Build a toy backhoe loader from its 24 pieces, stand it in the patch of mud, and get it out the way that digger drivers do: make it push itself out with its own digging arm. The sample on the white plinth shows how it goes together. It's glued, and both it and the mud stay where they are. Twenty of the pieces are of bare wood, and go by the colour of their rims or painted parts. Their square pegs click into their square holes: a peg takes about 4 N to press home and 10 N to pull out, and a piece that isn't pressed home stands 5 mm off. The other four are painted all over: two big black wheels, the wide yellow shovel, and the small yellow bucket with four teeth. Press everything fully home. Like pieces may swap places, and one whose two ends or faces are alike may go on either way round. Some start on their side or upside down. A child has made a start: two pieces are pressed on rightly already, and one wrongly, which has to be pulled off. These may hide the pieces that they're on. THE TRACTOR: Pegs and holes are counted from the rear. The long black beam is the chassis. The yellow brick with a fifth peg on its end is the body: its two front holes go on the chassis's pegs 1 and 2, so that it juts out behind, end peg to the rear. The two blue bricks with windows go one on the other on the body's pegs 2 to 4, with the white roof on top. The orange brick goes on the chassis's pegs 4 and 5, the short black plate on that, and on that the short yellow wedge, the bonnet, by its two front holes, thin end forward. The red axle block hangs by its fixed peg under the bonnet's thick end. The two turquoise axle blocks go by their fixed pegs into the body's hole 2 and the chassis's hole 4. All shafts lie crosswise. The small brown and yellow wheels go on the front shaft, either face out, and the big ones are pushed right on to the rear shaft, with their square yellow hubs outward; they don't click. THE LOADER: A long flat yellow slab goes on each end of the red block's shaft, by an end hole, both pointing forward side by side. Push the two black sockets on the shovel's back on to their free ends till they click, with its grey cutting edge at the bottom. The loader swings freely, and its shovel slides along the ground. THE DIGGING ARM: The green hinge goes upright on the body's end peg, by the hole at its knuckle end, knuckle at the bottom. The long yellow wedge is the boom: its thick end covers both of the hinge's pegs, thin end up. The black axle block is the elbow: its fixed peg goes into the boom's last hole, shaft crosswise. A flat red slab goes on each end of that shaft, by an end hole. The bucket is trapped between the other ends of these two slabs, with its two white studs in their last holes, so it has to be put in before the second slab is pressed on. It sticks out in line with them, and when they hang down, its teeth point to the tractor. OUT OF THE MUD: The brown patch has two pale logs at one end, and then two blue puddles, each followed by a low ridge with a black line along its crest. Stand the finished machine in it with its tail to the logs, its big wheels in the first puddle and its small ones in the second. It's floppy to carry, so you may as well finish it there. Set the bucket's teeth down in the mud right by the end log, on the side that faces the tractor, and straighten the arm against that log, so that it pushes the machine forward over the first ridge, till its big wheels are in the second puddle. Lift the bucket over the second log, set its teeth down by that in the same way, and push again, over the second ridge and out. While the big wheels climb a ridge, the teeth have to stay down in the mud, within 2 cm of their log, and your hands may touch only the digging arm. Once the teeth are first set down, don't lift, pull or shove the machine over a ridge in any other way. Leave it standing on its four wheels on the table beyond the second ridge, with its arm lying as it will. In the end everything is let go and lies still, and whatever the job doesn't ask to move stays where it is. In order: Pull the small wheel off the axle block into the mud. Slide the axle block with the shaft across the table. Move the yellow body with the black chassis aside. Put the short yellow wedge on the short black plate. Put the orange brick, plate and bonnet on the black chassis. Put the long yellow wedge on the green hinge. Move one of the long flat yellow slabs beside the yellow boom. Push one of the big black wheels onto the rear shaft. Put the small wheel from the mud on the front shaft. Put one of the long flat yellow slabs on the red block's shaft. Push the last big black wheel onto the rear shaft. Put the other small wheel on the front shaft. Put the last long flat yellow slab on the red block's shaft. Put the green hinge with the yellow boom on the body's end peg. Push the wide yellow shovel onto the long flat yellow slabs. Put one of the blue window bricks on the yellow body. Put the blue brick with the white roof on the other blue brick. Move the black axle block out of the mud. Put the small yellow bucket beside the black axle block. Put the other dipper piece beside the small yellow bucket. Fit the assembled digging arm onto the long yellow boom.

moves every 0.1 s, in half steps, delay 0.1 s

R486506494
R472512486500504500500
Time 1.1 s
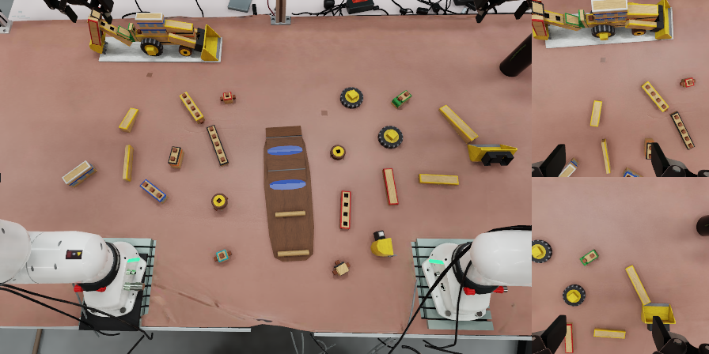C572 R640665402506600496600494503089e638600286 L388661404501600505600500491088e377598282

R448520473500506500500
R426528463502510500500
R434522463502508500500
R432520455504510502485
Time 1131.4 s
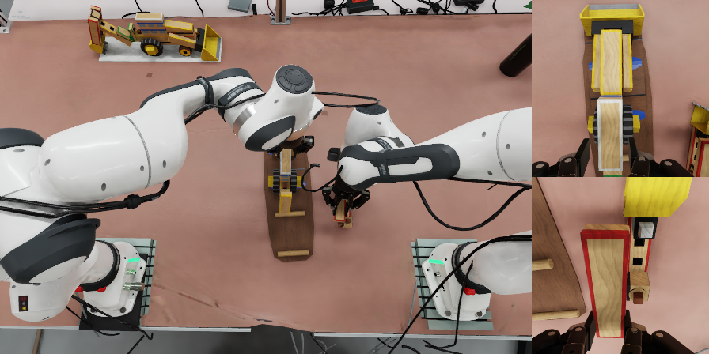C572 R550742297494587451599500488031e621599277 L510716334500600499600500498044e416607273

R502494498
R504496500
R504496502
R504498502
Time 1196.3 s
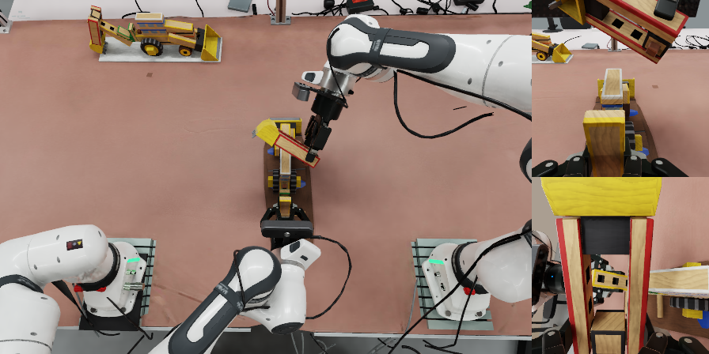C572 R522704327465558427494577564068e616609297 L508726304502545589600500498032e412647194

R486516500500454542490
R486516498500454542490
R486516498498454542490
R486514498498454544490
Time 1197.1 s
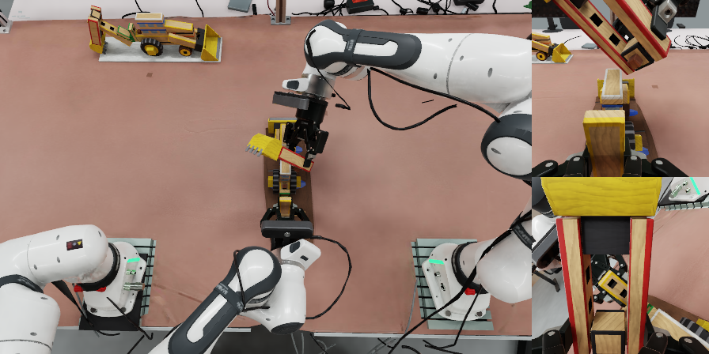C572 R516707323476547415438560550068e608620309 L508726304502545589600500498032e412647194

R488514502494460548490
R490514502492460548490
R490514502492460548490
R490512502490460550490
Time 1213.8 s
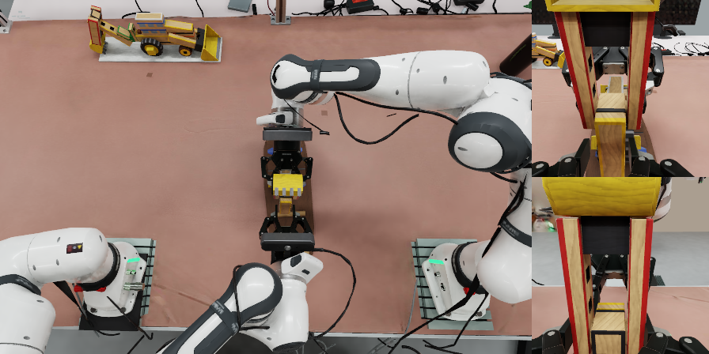C572 R509713303497534406400502504068e600632316 L508719296501542591600499499044e406646191

L499468442492502502500
L501446444492502502500
L470422460490502502500
L440408471486500504500
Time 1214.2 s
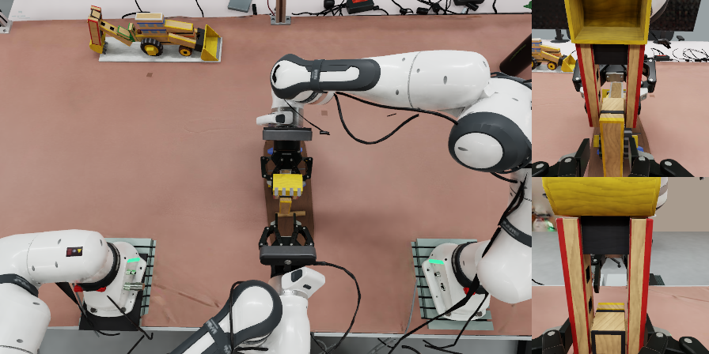C572 R509713303497534406400502504068e600632316 L508711289501540592600498500044e400645190

L416428483484500506500
L400458491484500508500
L396484495484502510500
L418504497488504512500
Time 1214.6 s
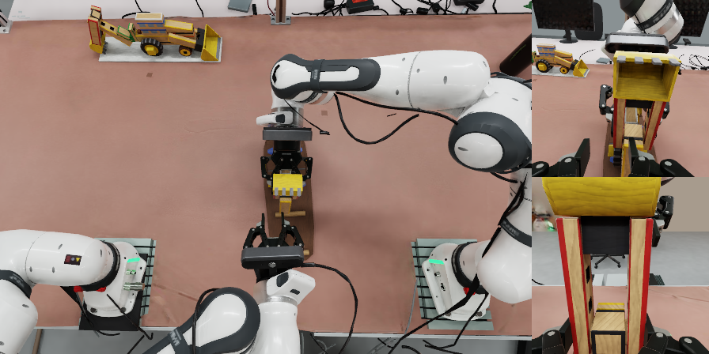C572 R509713303497534406400502504068e600632316 L498696287499543590600495504044e388638190

L422502499490504512500
L422498501492502510500
L414490501492502510500
L430494501492504510500
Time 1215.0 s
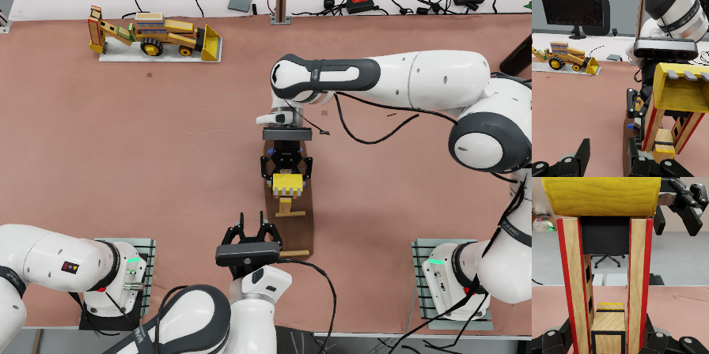C572 R509713303497534406400502504068e600632316 L485692287496546588600496507044e376634191

L426494501492504510500
L422494505492502510500
L414490509492502510500e420470535
L432494509494502510500e434474531
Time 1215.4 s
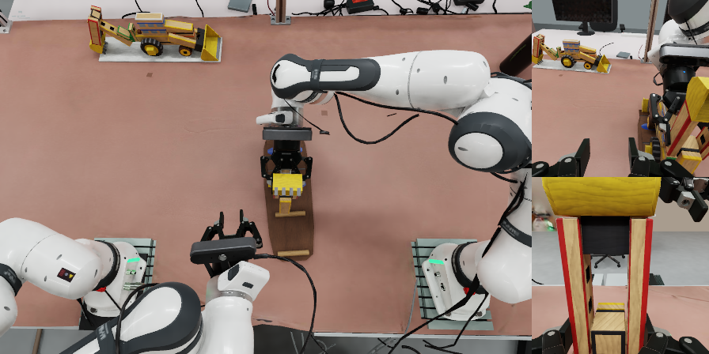C572 R509713303497534406400502504068e600632316 L475689287494549587600497509044e367632193

L430492511496504510500
L426492515496502510500
L416486519496500510500
L430486519498502508500
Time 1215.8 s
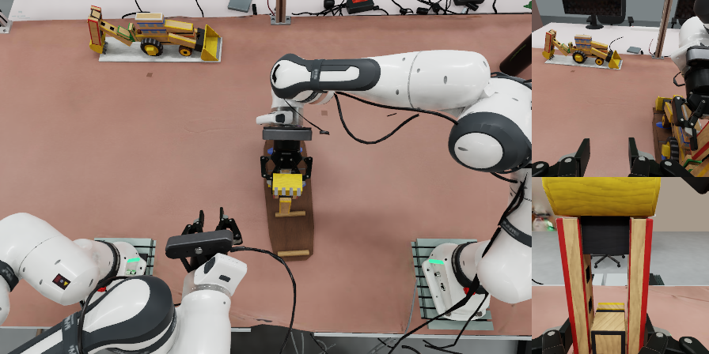C572 R509713303497534406400502504068e600632316 L462686287490555583599498513044e355629197

L428480523500502508500
L422474525502502508500
L412470529502500508500
L426472527504502506500
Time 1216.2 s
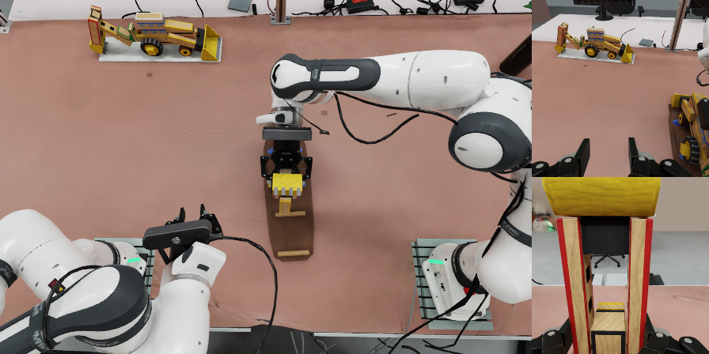C572 R509713303497534406400502504068e600632316 L451685289486559579599501517044e346629201

L424472527502502504500e422542517
L418472531502502504500e420546519
L410470533500502506500
L426476531500502506500
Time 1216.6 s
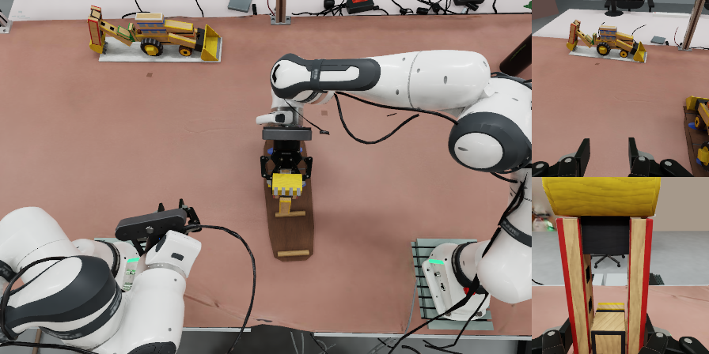C572 R509713303497534406400502504068e600632316 L439681291483562576598502520044e336633204

L426476531500502504500
L420474535500500506500
L410472539500500506500
L426476535
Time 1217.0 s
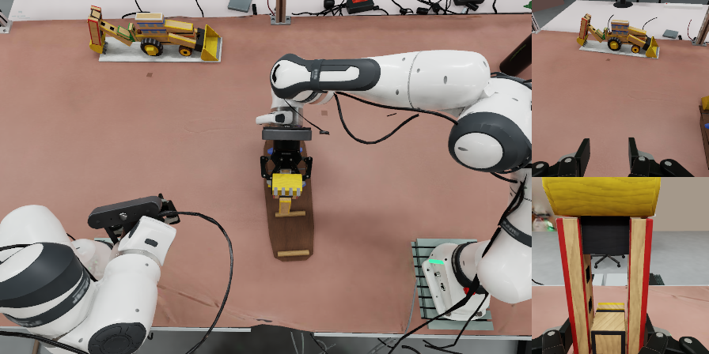C572 R508713303497534406400502504068e600632316 L428679294480567572597504523044e327638207

L424478535502502502500
L420478537500500502500e444562521
L410476543498498504500e444562527
L428480537
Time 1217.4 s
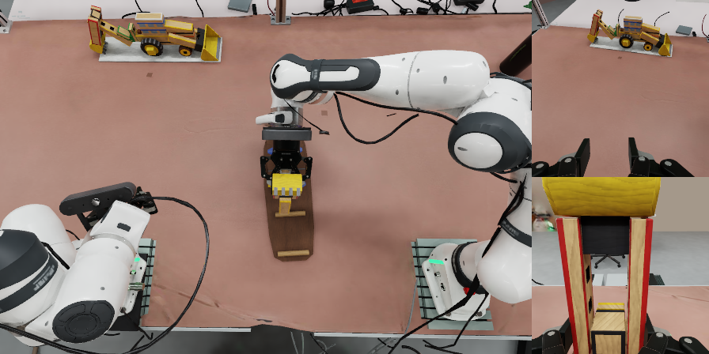C572 R508713303497534406400502504068e600632316 L418677296478569569597505526044e321645209

L428484537498502502500
L422484539496500502500
L410480543496498502500e458558528
L426482539498498502500e460546532
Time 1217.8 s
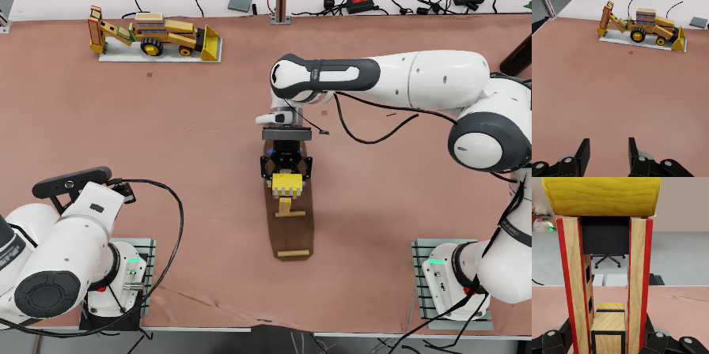C572 R509713303497534406400502504068e600633316 L404675301476575562596507529044e314651213

L428484539498500502500
L426486541496500502500
L416484545494498502500e472550522
L430486539e474544522
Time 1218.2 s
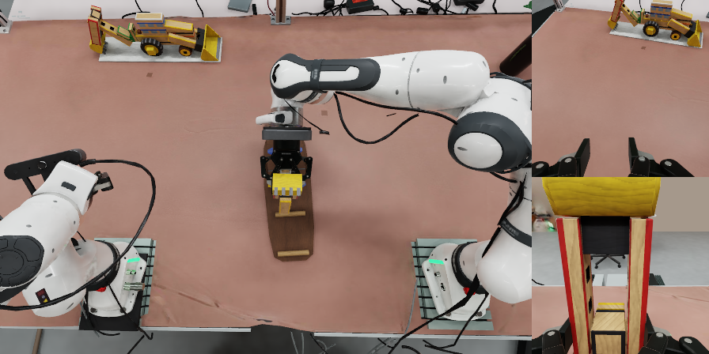C572 R509713303497534406400502504068e600633316 L393673305475579556595509531044e309656218

L428484541496500500500
L426482541496500500500
L416478547494498498500
L430478539496498498500
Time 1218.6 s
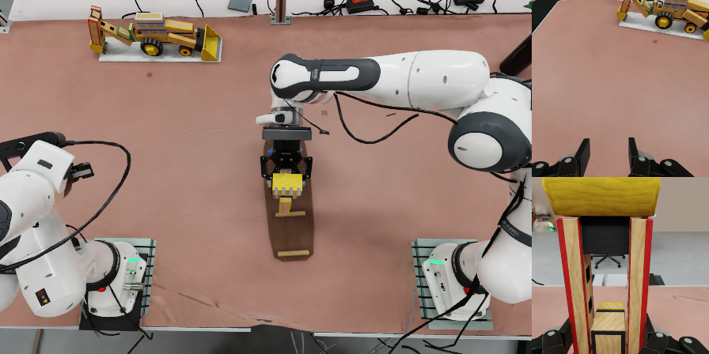C572 R509713303497534406400502504068e600633316 L382673310475584549594510532044e306660221

L424478541496496498500e502522488
L418478545494494500500e508512482
L409478551492494500500
L426480543494496500500
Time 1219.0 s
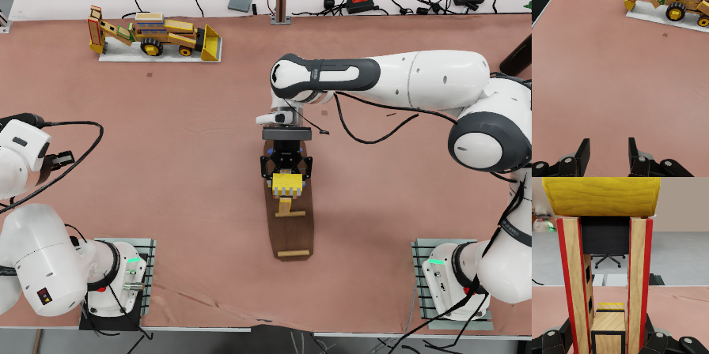C572 R509713303497534406400502504068e600633316 L373673314476587542594510533044e305663221

L424480547494496500500
L419482551492494500500e526470468
L411482557490494500500e532452464
L424482549492494502500
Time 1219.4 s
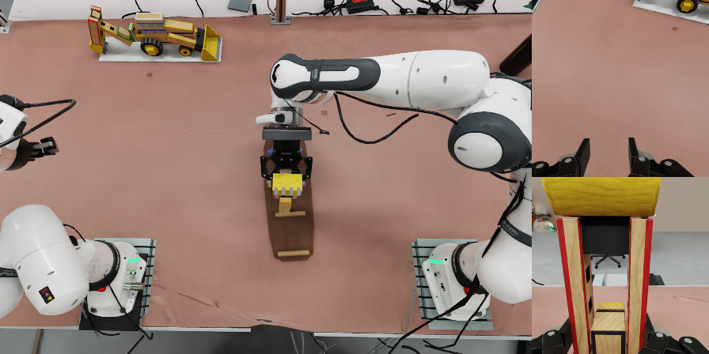C572 R509713303497534406400502504068e600633316 L362674320481592533594508534044e306664220

L423480557492492502500
L425482565490492504500e536404482
L419484575486492504500e534390496
L431482567490494506500
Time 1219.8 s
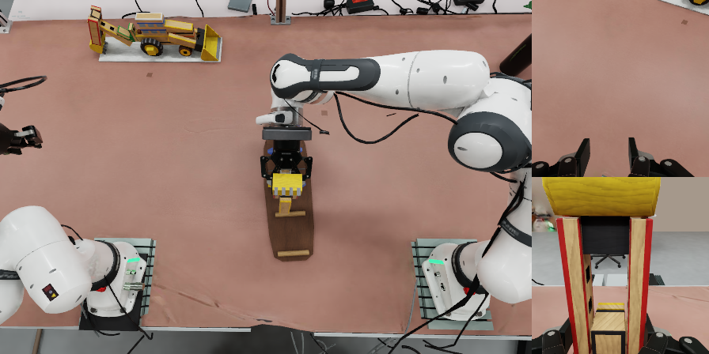C572 R509713303497534406400502504068e600633316 L352676326487596525594504535044e307662218

L429486573488494506500
L429490577488494506500
L425496585486494502500e518392544
L439490577490496504500e516406542
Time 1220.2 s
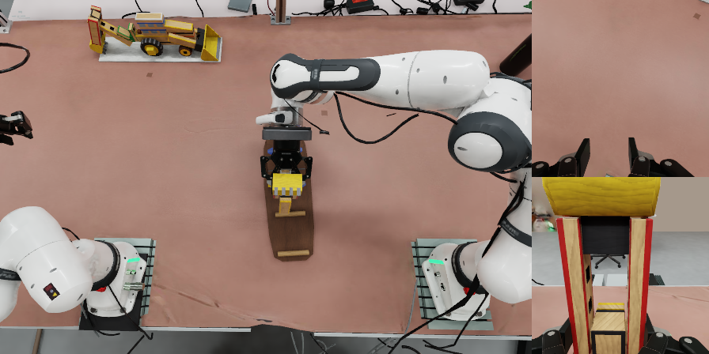C572 R509713303497534406400502504068e600633316 L343679333491598515593502537044e308653221

L447496583490496504500
L455502590492496504500
L457512600490496502500
L465506588494498504500
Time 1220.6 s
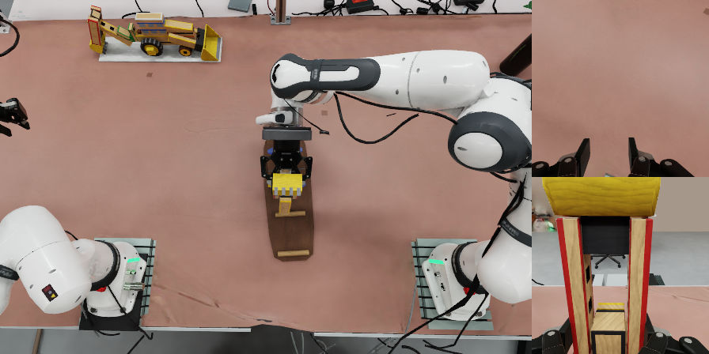C572 R509713303497534406400502504068e600633316 L337683342498600506592499539044e307646228

L467514584496498504500
L471518580498498506500
L471524574500498506500
L473512560502498508500
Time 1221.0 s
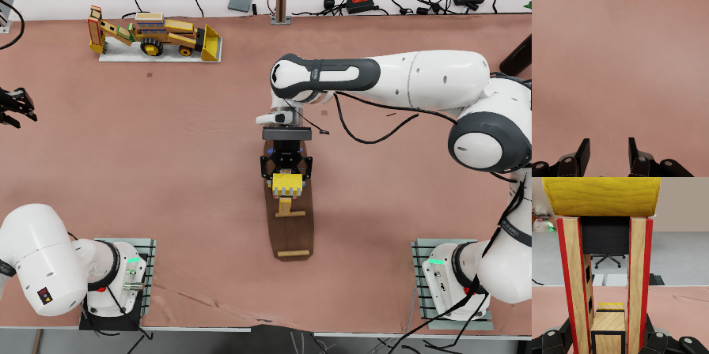C572 R509713303497534406400502504068e600633316 L335689350503600500591497541044e305642237

L476508548504500510500e516456524
L476504540508500512500e518460512
L476504534508500514500
L476502532508502516500
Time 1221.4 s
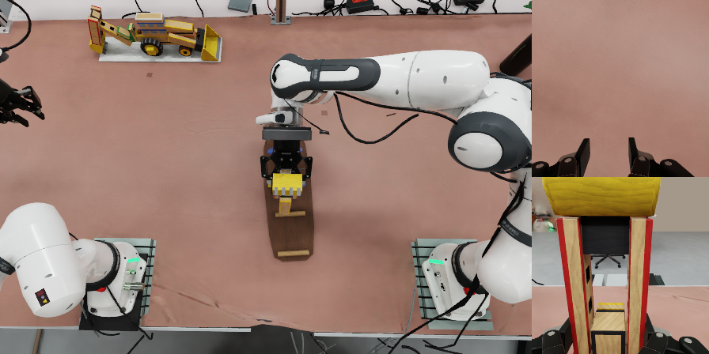C572 R509713303497534406400502504068e600633316 L335697354508600496591495542044e304642242

L478494528510502516500
L482492528510502516500
L484492526510502516500
L484496524510502516500
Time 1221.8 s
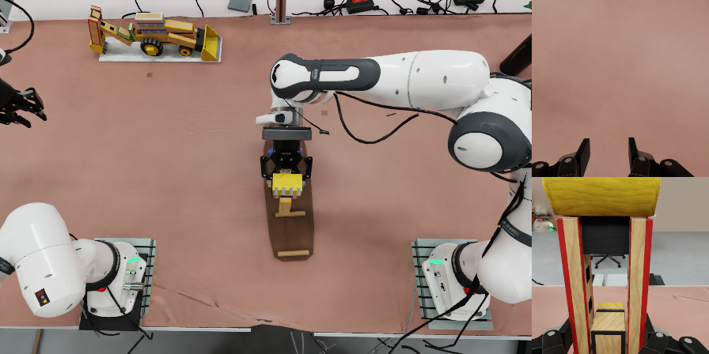C572 R509713303497534406400502504068e600633316 L334700355508600495591495542044e304641243

L484496524510502516500
L484494524512502516500
L484494524512502516500
L484488522512502516500
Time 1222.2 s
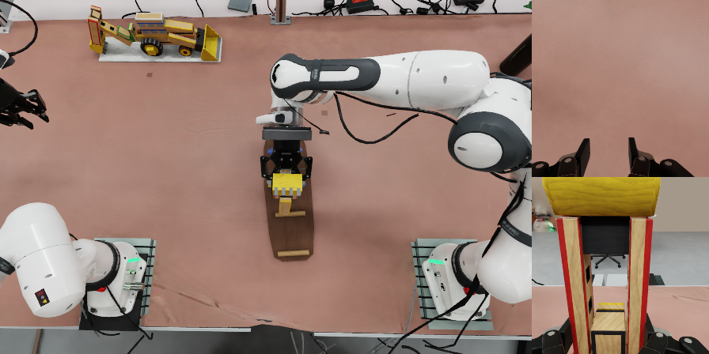C572 R509713303497534406400502504068e600633316 L334702355508600495591495542044e304642243

L484484522512502516500
L484480522512502516500
L484480522512502514500
L484478522512502514500
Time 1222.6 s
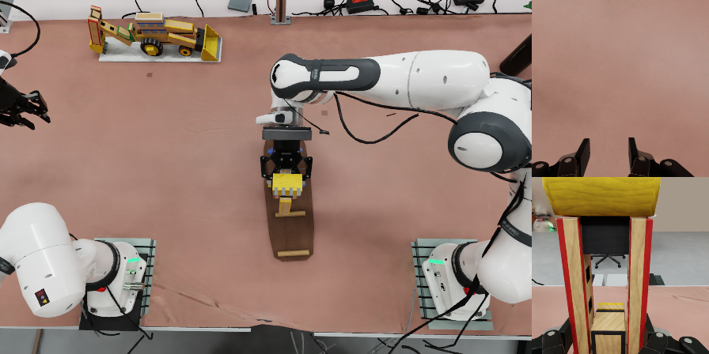C572 R509713303497534406400502504068e600633316 L334703355507600495591496542044e304642243

L484478522512502514500
L486480514508502514500
L488484506504500512500
L490490500502500508500
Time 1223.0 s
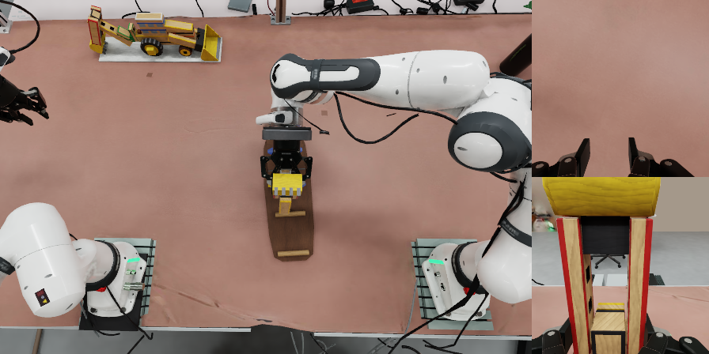C572 R509713303497534406400502504068e600633316 L333702358503600499591497541044e304641243

L492496498
L496500498
hold
L504502500
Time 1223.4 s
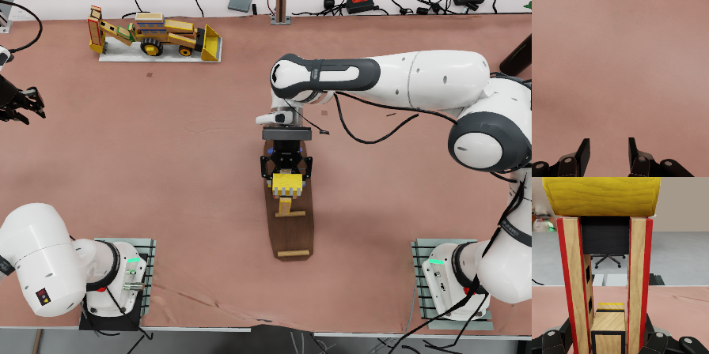C572 R509713303497534406400502504068e600633316 L331700358499600500591501541044e306637242

L506502502
L506502502
L506502502
L506502502
L506502502
L506502502
L506500502
L506500502
L506498502
L506498502
L506498500
L504500500
hold
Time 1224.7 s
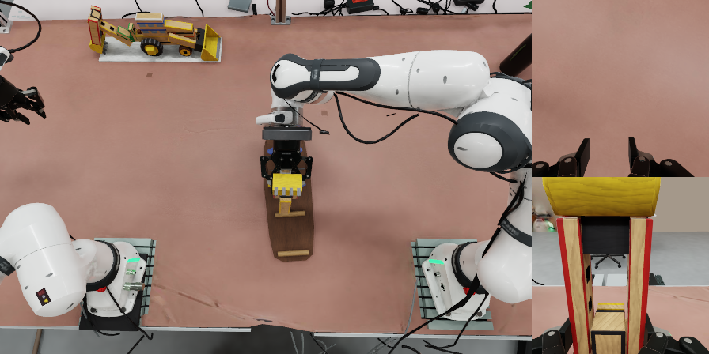C572 R509713303497534406400502504068e600633316 L332701358500600500591500541044e306638242

hold
hold
R500500500506500500490
R500498500510500500490
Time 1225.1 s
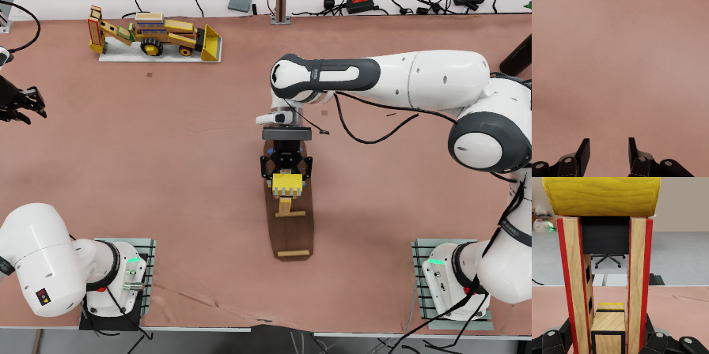C572 R509713303497534406400502504068e600632316 L332701358501600500591499541044e306639242

R500498498522500500490
R498498496532500502490
R498500492540502502490
R498500488546502502490
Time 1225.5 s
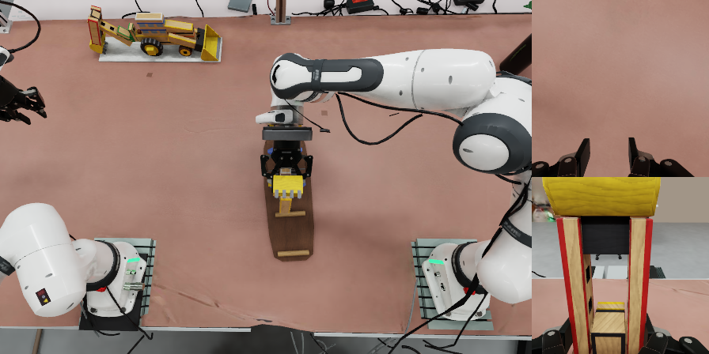C572 R509713304498542409400501503068e601629313 L332701358501600500591499541044e306639242

R500502488548502502490
R502502488548500502490
R502502490548502502490
R502500494548502502490
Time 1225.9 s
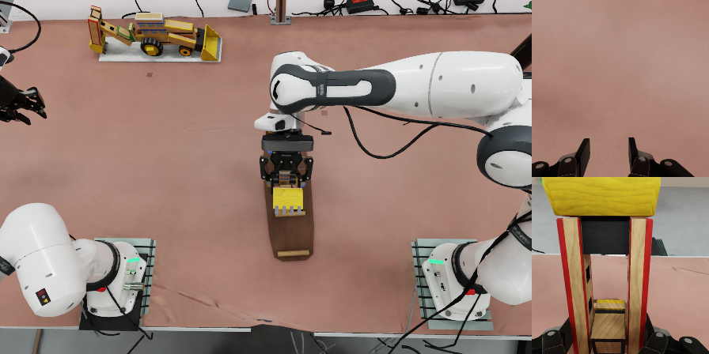C572 R508713304498561421400500503068e603619305 L332701358501600500591499541044e306639242

R502500496546502502490
R502500498546502502490
R500500498546502502490
R500500498548502504490
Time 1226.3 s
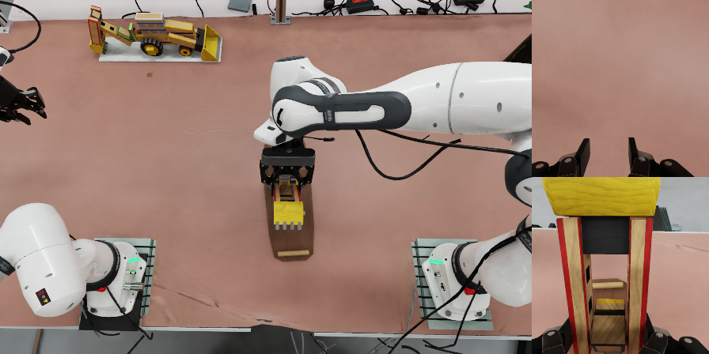C572 R509714303498577436400500503068e606611295 L332701358501600500591499541044e306639242

R500500496548502504490
R500498496548502504490
R498498496548502506490
R498498496548500506490
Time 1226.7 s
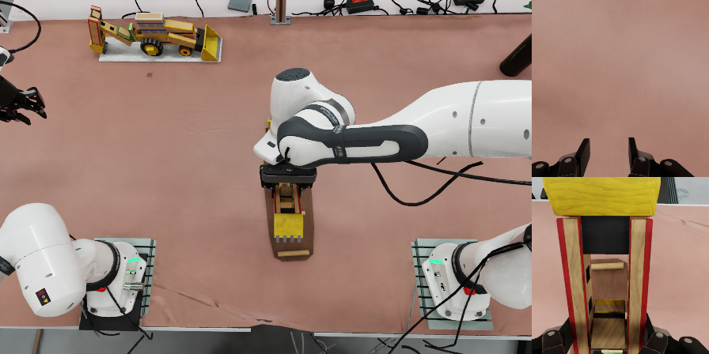C572 R509715303498589455400499502068e609606285 L332701358501600500591499541044e306639242

R498498496548500506490
R498498494548500506490
R496498494548500506490
R496498492548500506490
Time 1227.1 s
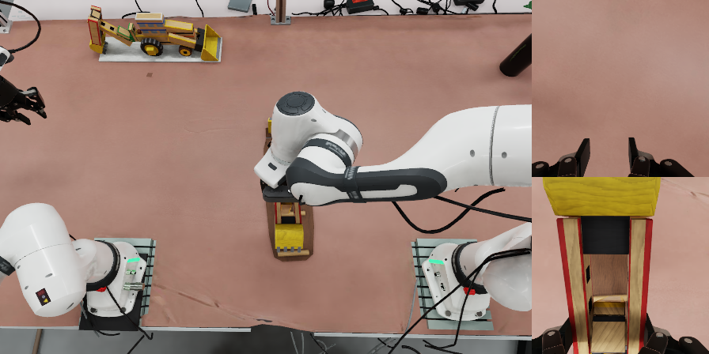C572 R509716302498597474400498502068e612602277 L332701358501600500591499541044e306639242

R496498492546500506490
R496498492546500508490
R496498492544500508490
R496498492544500508490
